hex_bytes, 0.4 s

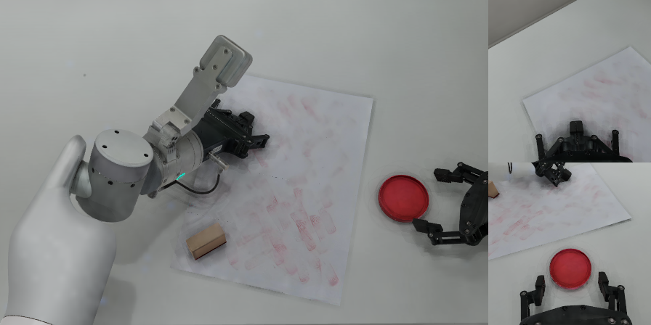R 236 687 293, -74 55 39, 48 1 88, 69. L 1 711 422, 53 58 62, 76 0 -65, 0. Camera 722, 0 89 45, 100 0 0

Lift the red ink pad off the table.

7E47FE86F800800800000800800800800800800FFF
